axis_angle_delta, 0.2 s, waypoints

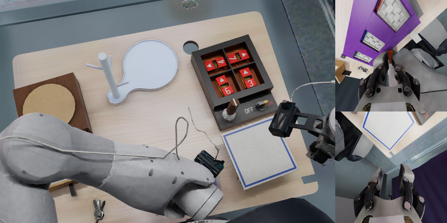R 244 -320 239, 1 0 -100, 77 -64 1, 44. L 198 -22 67, 1 1 -100, -78 -62 -1, 6. Camera 128 39 1029, 32 -7 -95, -21 -98 0

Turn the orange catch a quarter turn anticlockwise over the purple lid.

right position: 0.0 0.0 0.0; rotation: 0.53 -0.69 0.50 0.1; gripper: 4.4
left position: -0.1 -0.1 0.0; rotation: -0.02 0.02 1.00 21.9; gripper: 0.0
